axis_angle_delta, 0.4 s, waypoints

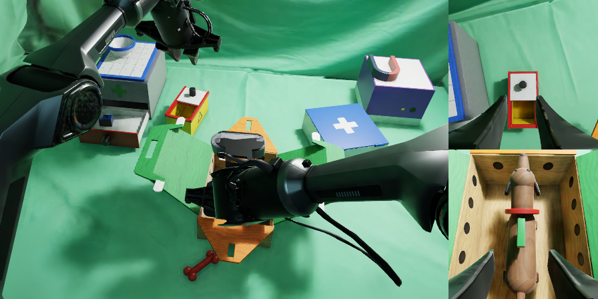R 293 15 51, 59 -1 -81, -2 -100 -1, 53. L 554 145 170, 47 -11 -88, -22 -97 0, 30. Camera -130 16 575, 72 5 -69, 10 -99 4

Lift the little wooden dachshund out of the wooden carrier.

right position: -0.1 0.0 -0.2; rotation: 0.47 0.73 -0.50 0.2; gripper: 5.4
left position: 0.0 0.0 0.0; rotation: 0.44 -0.74 0.50 0.1; gripper: 3.0
